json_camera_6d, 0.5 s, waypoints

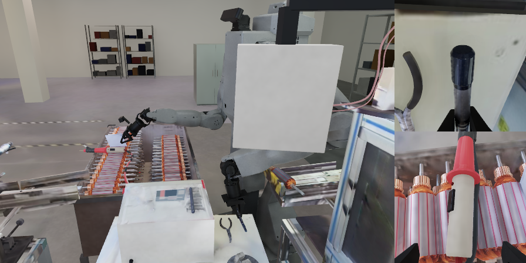R -438 47 1570, -72 66 21, -2 -33 94, 67. L 173 345 1094, 23 96 16, 97 -24 5, 12. Camera 747, 0 -94 -34
{"right": {"position": [-0.438, 0.047, 1.570], "rotation": [-0.692, -0.677, -0.251, -0.022, -0.327, 0.945], "gripper": 0.067}, "left": {"position": [0.173, 0.345, 1.094], "rotation": [-0.084, -0.142, 0.986, 0.970, -0.239, 0.048], "gripper": 0.012}}

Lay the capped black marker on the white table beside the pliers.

{"right": {"position": [-0.438, 0.047, 1.570], "rotation": [-0.692, -0.677, -0.251, -0.022, -0.327, 0.945], "gripper": 0.068}, "left": {"position": [0.171, 0.365, 1.092], "rotation": [-0.093, -0.159, 0.983, 0.968, -0.244, 0.053], "gripper": 0.000}}
